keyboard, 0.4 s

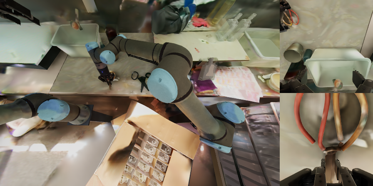R -278 624 352, 5 95 -31, 98 1 18, 20. L -527 214 452, 1 87 50, -100 -1 3, 88. Camera 648, -1 92 38, 100 1 0

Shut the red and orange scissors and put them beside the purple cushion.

R> r27 w1 x12
